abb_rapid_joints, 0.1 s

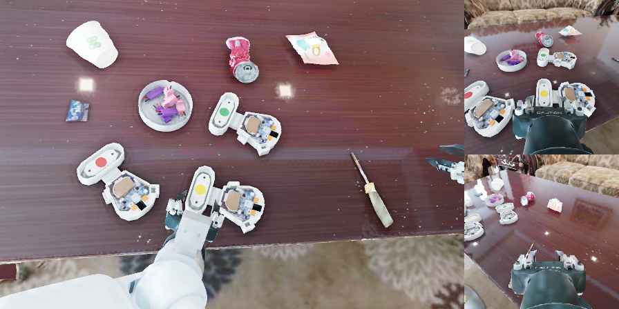R joints -5 2 -52 95 67 -11 -25, 488 -393 139, 58 40 -71, 57 -82 0, 45. L joints 12 -39 67 -115 -76 3 -50, 447 77 37, 71 -27 -65, -35 -94 0, 58. Camera 156 200 866, 41 -21 -89, -10 -98 19
T_ROB_R: MoveAbsJ [-4.8,1.6,-52.3,95.0,67.2,-11.0,-24.9], vmax, fine, tool0;
T_ROB_R: g_MoveTo 45.3;
T_ROB_L: MoveAbsJ [12.5,-38.9,66.9,-115.2,-76.0,2.8,-50.0], vmax, fine, tool0;
T_ROB_L: g_MoveTo 58.2;

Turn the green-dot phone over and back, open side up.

T_ROB_R: g_MoveTo 45.5;
T_ROB_L: MoveAbsJ [11.7,-37.0,66.4,-118.8,-76.6,3.7,-51.4], vmax, fine, tool0;
T_ROB_L: g_MoveTo 59.4;
